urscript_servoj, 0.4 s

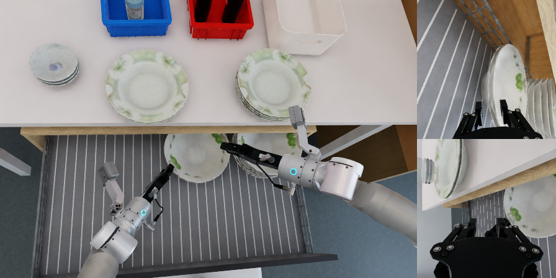R joints 16 41 -55 -109 109 14 -24, 357 18 50, 42 71 -56, -3 -61 -79, 28. L joints 14 26 28 -73 -88 5 -15, 346 157 -132, 73 -47 -49, 26 -48 84, 27. Camera 150 195 728, 32 -18 -93, -5 -98 17
servoj([0.2797, 0.7204, -0.9599, -1.8967, 1.8942, 0.2377, -0.4233]) # right
rq_move(155) # right
servoj([0.2374, 0.4488, 0.4802, -1.2812, -1.5331, 0.0795, -0.2553]) # left
rq_move(158) # left

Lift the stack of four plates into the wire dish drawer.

rq_move(154) # right
servoj([0.2426, 0.4519, 0.4757, -1.2845, -1.5345, 0.0760, -0.2504]) # left
rq_move(155) # left
